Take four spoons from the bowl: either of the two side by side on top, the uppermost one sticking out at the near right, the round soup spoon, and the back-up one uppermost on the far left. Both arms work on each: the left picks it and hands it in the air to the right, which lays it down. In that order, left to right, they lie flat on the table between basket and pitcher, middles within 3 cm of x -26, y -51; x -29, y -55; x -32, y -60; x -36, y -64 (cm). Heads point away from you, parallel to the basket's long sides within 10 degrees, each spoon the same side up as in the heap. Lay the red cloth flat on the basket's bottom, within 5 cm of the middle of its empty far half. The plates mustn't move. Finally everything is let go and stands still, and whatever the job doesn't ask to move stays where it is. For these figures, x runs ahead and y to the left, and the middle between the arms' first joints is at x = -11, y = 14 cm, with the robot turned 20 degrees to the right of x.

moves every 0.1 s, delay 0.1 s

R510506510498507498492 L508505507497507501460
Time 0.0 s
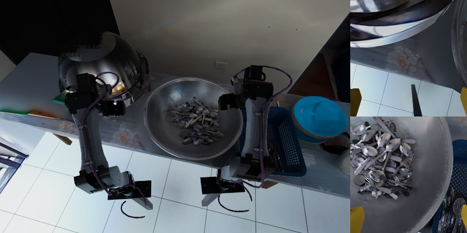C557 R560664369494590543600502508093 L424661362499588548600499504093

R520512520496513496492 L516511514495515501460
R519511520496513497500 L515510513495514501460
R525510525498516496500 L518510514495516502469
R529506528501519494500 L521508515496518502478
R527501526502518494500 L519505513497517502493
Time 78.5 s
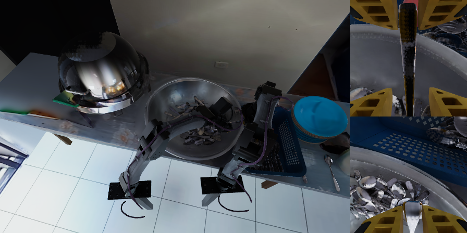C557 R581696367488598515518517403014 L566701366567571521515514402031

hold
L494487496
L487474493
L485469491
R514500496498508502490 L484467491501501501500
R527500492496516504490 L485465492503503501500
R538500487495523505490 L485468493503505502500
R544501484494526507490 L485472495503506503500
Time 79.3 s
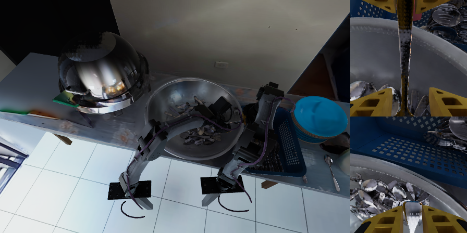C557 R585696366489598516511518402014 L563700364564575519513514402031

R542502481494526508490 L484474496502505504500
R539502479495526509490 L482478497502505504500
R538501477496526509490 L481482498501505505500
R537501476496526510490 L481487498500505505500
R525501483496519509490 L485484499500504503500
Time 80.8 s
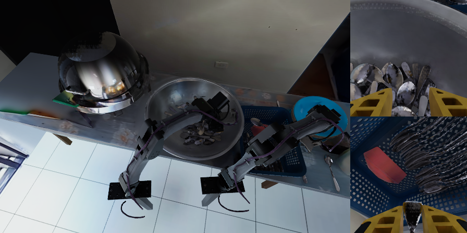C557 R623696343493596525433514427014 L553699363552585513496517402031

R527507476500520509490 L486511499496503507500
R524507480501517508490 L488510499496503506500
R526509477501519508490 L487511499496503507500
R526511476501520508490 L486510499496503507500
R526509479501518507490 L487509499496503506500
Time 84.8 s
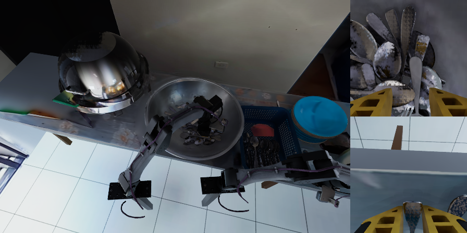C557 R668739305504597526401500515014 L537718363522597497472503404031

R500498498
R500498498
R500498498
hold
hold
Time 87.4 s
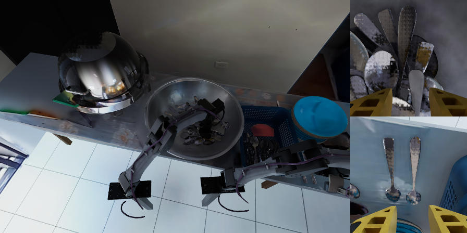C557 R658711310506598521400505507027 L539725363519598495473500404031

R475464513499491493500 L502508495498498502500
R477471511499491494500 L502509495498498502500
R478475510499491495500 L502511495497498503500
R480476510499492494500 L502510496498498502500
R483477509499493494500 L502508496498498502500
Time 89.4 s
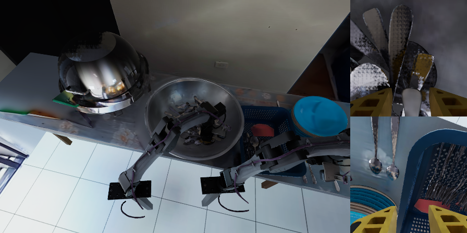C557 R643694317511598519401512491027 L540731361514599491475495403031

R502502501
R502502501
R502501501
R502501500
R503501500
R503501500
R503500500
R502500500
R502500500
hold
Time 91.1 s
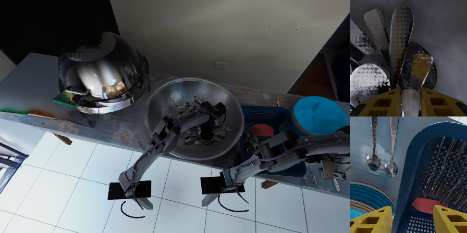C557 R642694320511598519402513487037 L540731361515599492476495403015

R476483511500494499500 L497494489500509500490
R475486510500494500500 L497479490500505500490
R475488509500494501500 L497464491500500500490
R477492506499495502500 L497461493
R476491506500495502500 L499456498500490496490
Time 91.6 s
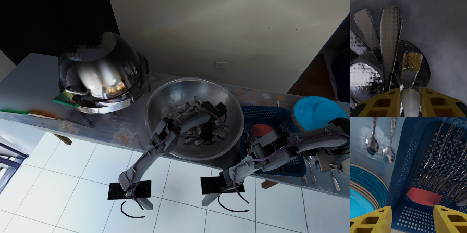C557 R637688325514597521404519479037 L539728360513599490472494404015

R474489507500495502500 L496458499498483495490
R472488509500494502500 L495455501497477493490
R470486510501493501500 L498447503497474490490
R470486510501494501500 L499443506497472487490
R470487509502494502500 L499444507496471486490
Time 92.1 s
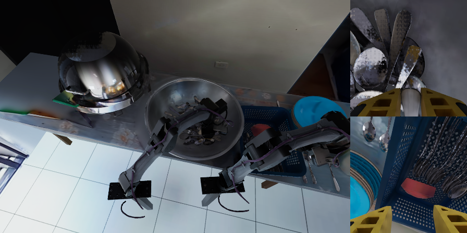C557 R631684330515596523406521473037 L539721360516598491491493401015

R471487510502494502500 L500447507496471487490
R471488510502493502500 L501451506495472487490
R470489510503493502500 L503453505495472487490
R470488510503493502500 L503452505495472487490
R470488510504493502500 L504450507496471486490
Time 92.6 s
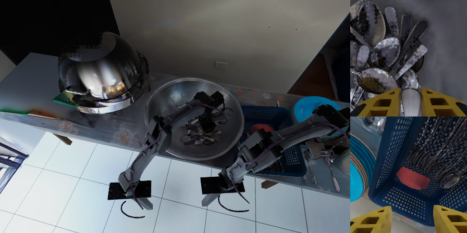C557 R625679334517595525409525466037 L539712363524597493520488403015

R470487512504493502500 L505448507496471485490
R469488512504492502500 L506449507496471485490
R469488511504492502500 L507451508496471485490
R469488510505493502500 L508453508497471485490
R470488510505493502500 L509453509497471485490
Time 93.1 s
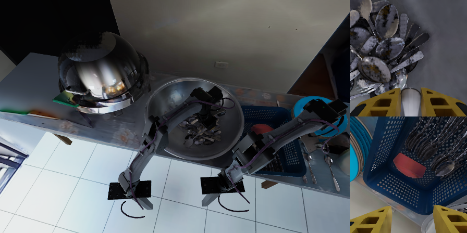C557 R617674340518594530414530459037 L539704364531595496553480418015

R470489510505493502500 L510453509497472485490
R470489510505492502500 L511454509497472485490
R469490510505492502500 L511456508498472485490
R469490509505492501500 L511457507498471485490
R469490509505492501500 L512458506498471485490
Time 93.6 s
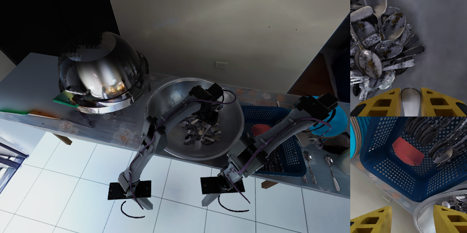C557 R609669344518591536420535452037 L541699366536593501575471441015

R470490508505493501500 L512460505498471486490
R470491507504493502500 L512464504498471487490
R470492507504493502500 L513467502498472488490
R470493506504493502500 L514468500498472489490
R470494505504493502500 L514469499498472489490
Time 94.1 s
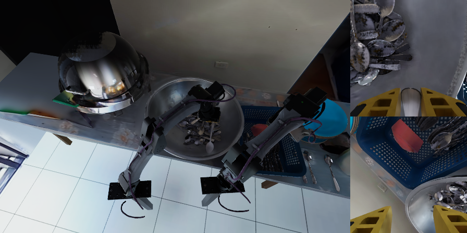C557 R600665348518589541427540444037 L544694366541591506588462472015

R471494503504493502500 L514470499499471489490
R471495503504493502500 L515470499499471489490
R471496501503493503500 L515472498499471489490
R470498500503492503500 L514475496498471489490
R470499498503492503500 L515477494498471490490
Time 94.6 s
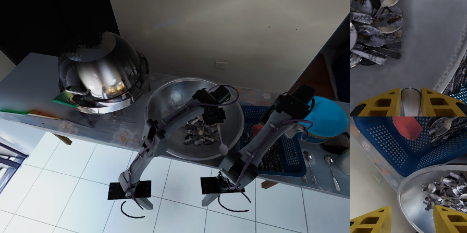C557 R592663350516587546434544439037 L548694363540591510592460501015

R470501497502492502500 L515480492497471490490
R471510488501495502500 L515482491498472490490
R472520479501497503500 L515485490498473491490
R478522476501499503500 L512486493499477492490
R481520477 L512485493499478491490
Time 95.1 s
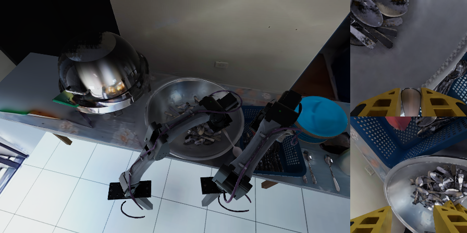C557 R580667345512587547440544434037 L554695357537592515585460535015

R482520478503499501500 L512489492499479492490
R483522479503499501500 L512492491499480492490
R488514487503499501500 L510490494501485493490
R490511491504499500500 L509490495501487493490
R491510492503498501500 L508488497502488493490
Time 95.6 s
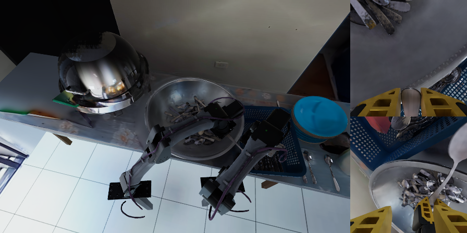C557 R573675335512587547439544434037 L557698351535592517576462553015

R491512491503499501500 L508490497502488494490
R492509493503499501500 L508490496502490494490
R492507495503498501500 L508490497502491494490
R493506496502498502500 L507491499502492494490
R493506496502498502500 L505492501502493495490
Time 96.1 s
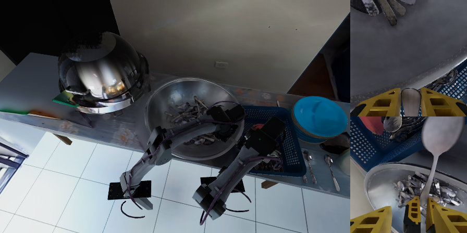C557 R570680331513586548440546435037 L559698348534592518569462562015

R492506496502498502500 L505493500502494495490
R491506495502498502500 L506493500503495496490
R491506495502498503500 L506494499503495496490
R492504497501499503500 L506493500503496496490
R492503498501498503500 L505493502503496496490
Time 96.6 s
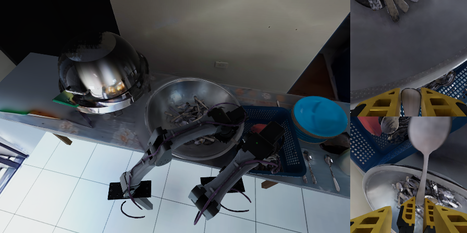C557 R569682329514586549440547435037 L559699346534592518566463565015

R493502500501498503500 L504493504503497496490
R493502500501499503500 L504493504504497496490
R493502500501498503500 L503493504504498496490
R494501500501499503500 L504493504504498496490
R494501500501499503500 L503491503503499496490
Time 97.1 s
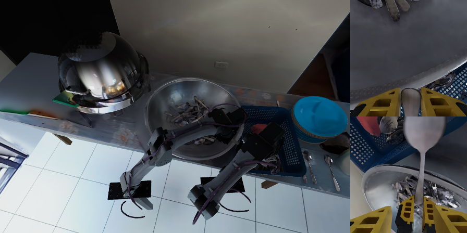C557 R569682329514586549440547435037 L560700346534592519564462567015

R495501500 L503487502503499496490
R497501500 L502488501502500497490
L500489500
L499491500
L499493500
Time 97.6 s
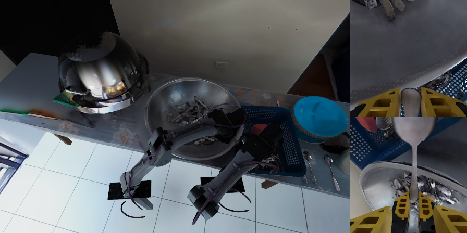C557 R567682329511586550440546435037 L561699347536591521563460566015

L499496500
hold
hold
hold
R501511506501499501500
R501519511503498502500
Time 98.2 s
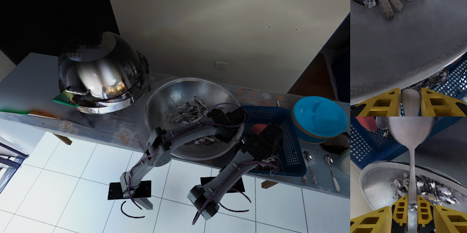C557 R567683329511586550439546435037 L561697347537590522562459566015

R502522516504498501500
R505515519507498499500
R507508520508499498500
R509502517508501497500
R508500516507501497500
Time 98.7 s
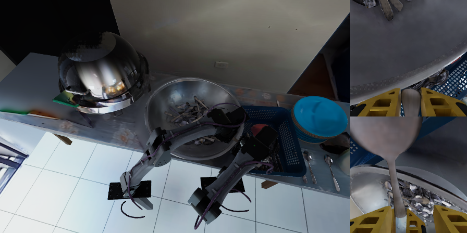C557 R566693331505587550440542432037 L561697347537590522562459566015

R507500515506501497500
R507501514505501497500
R507502513504502497500
R508501513504502497500
R509502512503503497500
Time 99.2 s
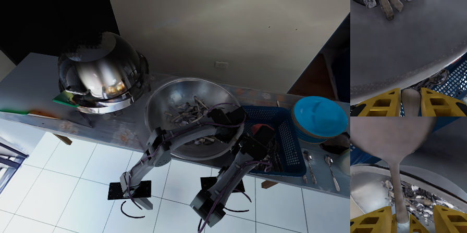C557 R566695334504585552441544432037 L560697347537590522563459566015

R510500511503503497500
R509499509503503496500
R510497508503503496500
R509497506502503496500
R509496506502503496500
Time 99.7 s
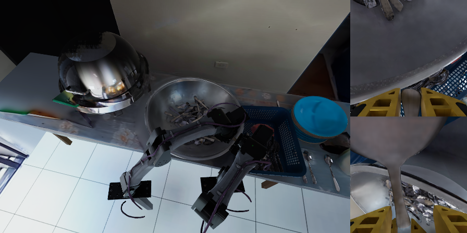C557 R566697336503585553441545433037 L560697347537590522563459566015

R509497505502503496500
R508497505502502497500
R505498503
R503499502
hold
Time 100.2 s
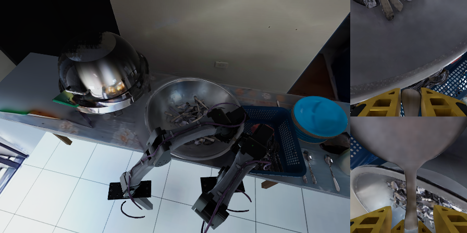C557 R568696337507583555441548435037 L560697347537590522563459566015

hold
hold
hold
R500500499499500501462
R500500499500500500462
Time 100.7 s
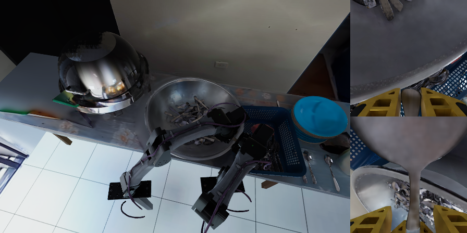C557 R568696337508583555441548435026 L560697347537590522563459566015

R499500500499500500484
R499500500500500500490
R500500500500500500490
R500500500500500500490
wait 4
L501501500500500500540
L500501500500500500540
L500501500500500500539
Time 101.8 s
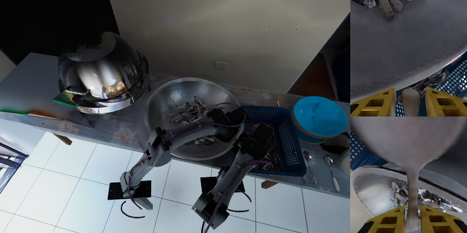C557 R568696337508583555441548435010 L561697347537590522563458566038

L500501500500500500512
L500502500500500500506
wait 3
L495488495
L489475490
L487471488
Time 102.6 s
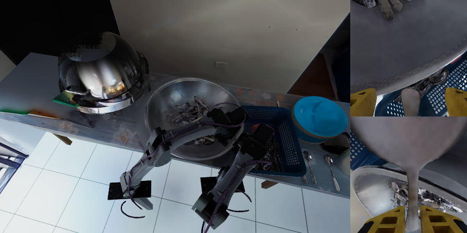C557 R568696337508583555441548435010 L560697347536591522563459566063

R511500499494495497490 L489469489501501499500
R521501499488491494490 L492471491501502498500
R531499498483486491490 L493475493502502498500
R534496495482482489490 L494478494502503498500
R535494491483479488490 L494479494502503498500
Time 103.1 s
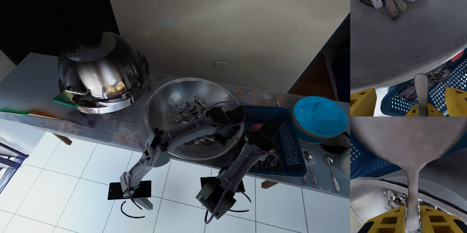C557 R573697338506588546444542428010 L558693345535591521564460566063

R534494487483477489490 L494479494502503498500
R535495485482476490490 L494479494501503498500
R535496484481475492490 L493479494501503498500
R536495482482474492490 L493479494501503498500
R537495480482473494490 L493477494502503498500
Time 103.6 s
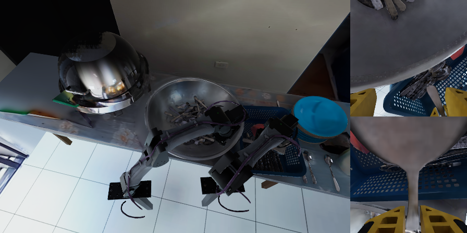C557 R590697336507596528465529411010 L557692345536591521566460564063

R538496479482472495490 L493476494502502498500
R538497479482472496490 L493476495502502498500
R538498478482471498490 L493476495502502497500
R538498477483472499490 L493476495502502497500
R524497481487478500490 L494477495501501497500
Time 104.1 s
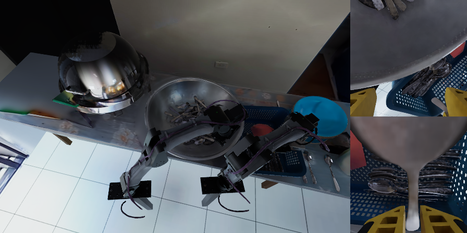C557 R610697331508599510497510401010 L556689344536591521567459562063

R523498481487478501490 L493479495
R526498481487477501490 L493481495
R523498484489482502490 L494481496
R526501482488481502490 L494479496501501497500
R528501481487478503490 L494477496502501497500
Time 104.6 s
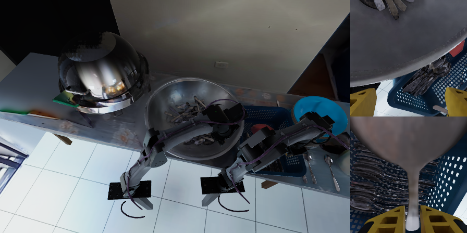C557 R622699326509600499519497402010 L555688344536591521568460561063

R525499483489482502490 L494478496502501497500
R527502482488481503490 L494477496502500497500
R528503481488479504490 L494477496501500497500
R525502484490481504490 L494478496501500497500
R527505482489481504490 L494478496501500496500
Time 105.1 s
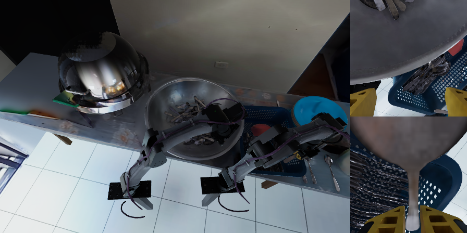C557 R635700322510599490540487409010 L555686343536591521568459561063

R529507482488479505490 L493479495501500497500
R526504485490482504490 L493480496501500497500
R528508484490481505490 L493481496
R530510483489479505490 L493481496
R527508485491481504490 L493482495500499497500
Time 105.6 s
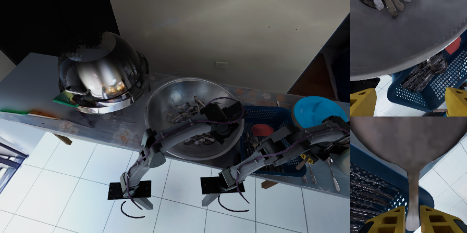C557 R647704318510598482558480421010 L554685343537590521567458561063

R529512485490481505490 L493480496501499497500
R532514485490479504490 L493479496501498497500
R531512487491481503490 L493481496500498497500
R531517487491481504490 L493481496500498497500
R534519488491480504490 L493480496500498496500
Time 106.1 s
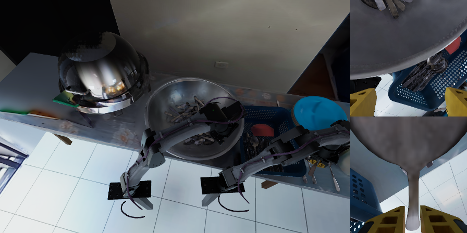C557 R659710314511596476574476438010 L553684343537591521567458561063

R533518489492482503490 L493479496500498496500
R533522489492481504490 L492478496500497496500
R533524490493481504490 L492480497500497497500
R534525491493481504490 L492481497500497497500
R532529492493481504490 L493481497500497497500
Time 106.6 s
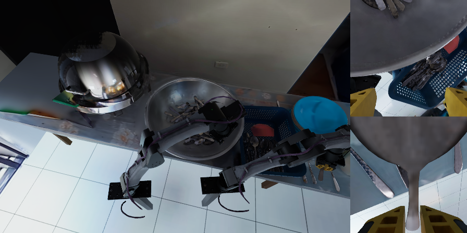C557 R672718313514595471587475457010 L552682342538590521567458561063

R528529493494483503490 L493480497500497496500
R524527494494485503490 L493480497500497496500
R522522495495487502490 L493480497500497496500
R519516495496489502490 L494481497500497496500
R512515493497493502490 L494482497500497497500
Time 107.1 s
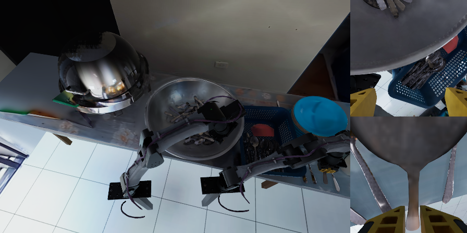C557 R681729313516594470594476475010 L552681342538590521566457562063

R506514492497496502490 L494482497500497497500
R502515492498498502490 L494482497500497497500
R501517492498498502490 L494483498500497497500
R498520492498499503490 L494484497500497497500
R497520492498499504490 L494483498501497497500
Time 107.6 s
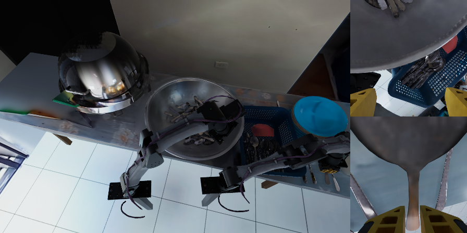C557 R684732313519593470594474479010 L552680342538590521565458563063

R498518492498499503490 L494483498501497497500
R498517492498499503490 L494483498501497497500
R496517491498499504490 L494483498501497497500
R497513492498499504490 L494483498501497497500
R497511492498500504490 L495484498501498497500
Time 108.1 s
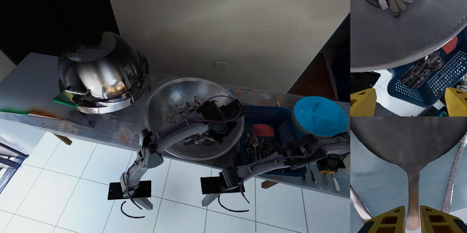C557 R684734313520593470594474479010 L551679342538590521564458564063

R496511492498500504490 L497488499
R496511491498500504490 L499495500
R497509492498500504490
R497506494498500503490 L500505500
R498502498 L500505501
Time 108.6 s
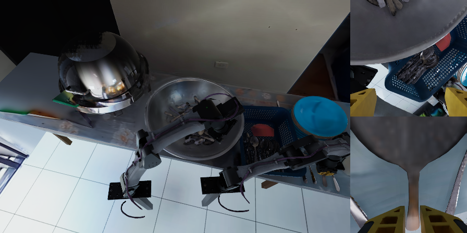C557 R684737311517593469595475479010 L550674341541588522562455564063

R499497501 L501504501
R500495501 L501504501
R500495502 L500504501
R499496502 L500504501
R498497501 L501504501
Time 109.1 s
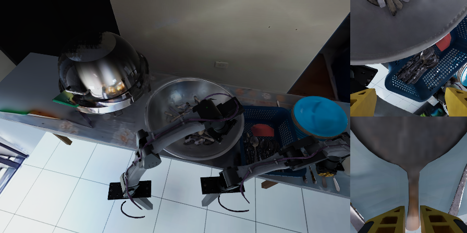C557 R684738310517593468595476479010 L550674341541588522562455564063

R498499501 L501504501
R498499501 L501504501
L501504500
L500504501
L501504500
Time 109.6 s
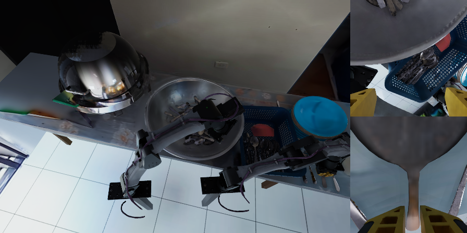C557 R684738310516593468595476480010 L550674341541588523562455564063

R500499500500500499514 L501504500
R500499500500500499514 L501503500
R500499500500500500512 L501503500
L501503501
L501503501
L501502501
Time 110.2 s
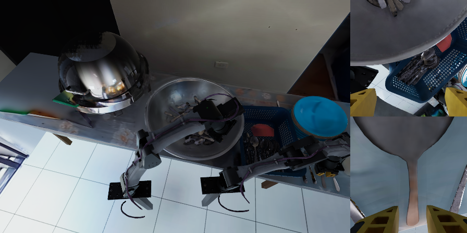C557 R684738310516593468595476480023 L550675341540589523562455564063

R500486500
R500474500
R500468500507499499500
R499467501514499499500
R490462501519497499500
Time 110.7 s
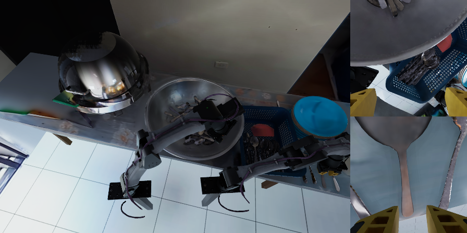C557 R684733311517594469595476480023 L550675341540589523562456564063

R486451500522496498500
R481441501521494495500
R481436506521492492500
R487454509516492493500
R496473511511494494500
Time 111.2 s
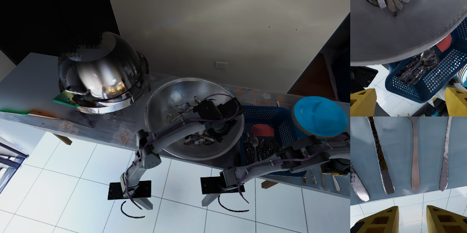C557 R676717308519597488595479478023 L550675341540589523562455564063

R503491510508496496500
R503500507506497498500
R504498507505498497500
R505497506505498497500
R505496504504499497500
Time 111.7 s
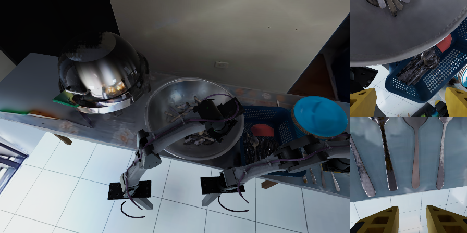C557 R675714310521598494596478480023 L550675341540589523562455564063

R504494503503499497500
R503494501
R501495500
R500495499
R500496499
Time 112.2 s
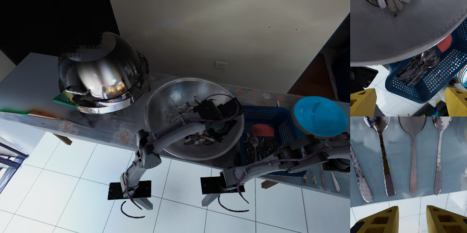C557 R676713311523597497595477481023 L550675341540589523562455564063

R500497499
hold
hold
hold
hold
